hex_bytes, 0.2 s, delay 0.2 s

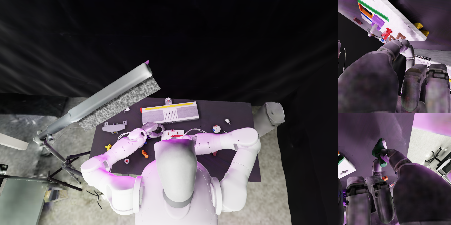R -1 1227 233, -4 95 -32, 68 -20 -70, 9, tips -39 -86 194, -40 -103 194, -26 -79 97, -5 -80 91, 14 -85 82. L -50 1260 403, 67 74 -9, 14 -1 99, 0, tips -35 98 185, -37 104 187, -22 83 95, -3 85 90, 15 90 78. Camera 1301, -1 91 40, 100 1 0

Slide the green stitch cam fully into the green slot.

80C78D8348D287E7AFFFF800800800800800800800800800800800800800800800800800800800800800FFF800800800800800800800800800800800800800800800
